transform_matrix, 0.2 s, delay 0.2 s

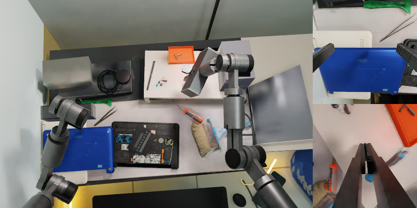R 567 -129 117, 19 23 -95, 86 -50 5, 3. L 444 280 127, 11 5 -99, 0 -100 -5, 92. Camera 159 8 1310, 26 -1 -97, -7 -100 0
right matrix: 0.465 0.864 0.193 0.567 0.833 -0.500 0.235 -0.129 0.299 0.051 -0.953 0.117; gripper: 0.003
left matrix: 0.994 0.000 0.114 0.444 -0.006 -0.999 0.050 0.280 0.114 -0.050 -0.992 0.127; gripper: 0.092

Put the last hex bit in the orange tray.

right matrix: 0.640 0.634 0.435 0.647 0.616 -0.761 0.203 -0.129 0.460 0.138 -0.877 0.112; gripper: 0.000
left matrix: 0.992 0.005 0.124 0.443 -0.001 -0.999 0.046 0.280 0.124 -0.045 -0.991 0.125
